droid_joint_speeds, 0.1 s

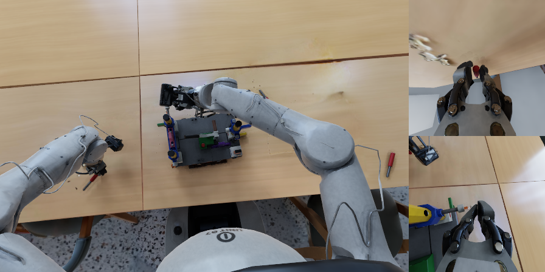R joints -3 -84 -22 -52 -21 -23 3, 551 140 158, 26 80 -54, 96 -18 20, 0. L joints -10 -41 51 -81 2 -13 -62, 312 458 33, -29 29 -91, -69 -72 0, 14. Camera 238 32 909, 20 -2 -98, -9 -100 0

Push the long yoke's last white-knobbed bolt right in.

[0.00, 0.00, 0.00, 0.00, 0.00, 0.00, 0.00, 1.00, 0.06, -0.05, -0.01, 0.06, 0.00, 0.00, 0.03, 1.00]
